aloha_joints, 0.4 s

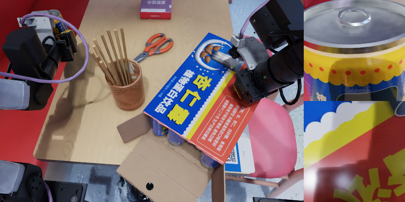R joints 30 77 61 -54 0 1, 255 -167 152, 30 16 -94, 48 -88 0, 0. L joints -1 85 26 48 -10 -2, 409 332 165, 97 15 -19, 15 -99 0, 50. Camera -39 6 581, 50 8 -86, 8 -100 -5
[-0.022, 1.490, 0.456, 0.840, -0.172, -0.030, 0.53, 0.516, 1.349, 1.069, -0.950, 0.004, 0.012, 0.00]

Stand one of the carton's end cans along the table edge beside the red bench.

[0.029, 1.796, 0.659, 1.014, 0.001, 0.005, 0.36, 0.516, 1.349, 1.069, -0.950, 0.004, 0.012, 0.00]
